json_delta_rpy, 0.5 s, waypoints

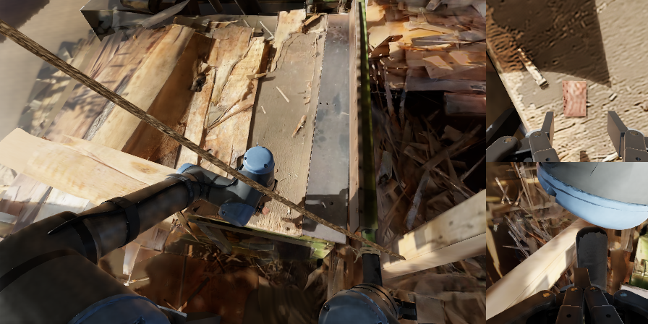R 225 -329 246, 21 -40 -89, -1 91 -41, 0. L 458 -29 51, 0 0 -100, 93 -38 0, 52. Camera 161 -121 861, 48 22 -85, 23 -97 -12

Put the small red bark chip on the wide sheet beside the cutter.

{"right": {"position": {"x": -0.1, "y": -0.2, "z": -0.3}, "rotation": {"roll": 0.0, "pitch": 0.0, "yaw": 0.1}}, "left": {"position": {"x": -1.7, "y": 4.6, "z": -39.6}, "rotation": {"roll": 0.0, "pitch": 0.1, "yaw": 0.3}}}
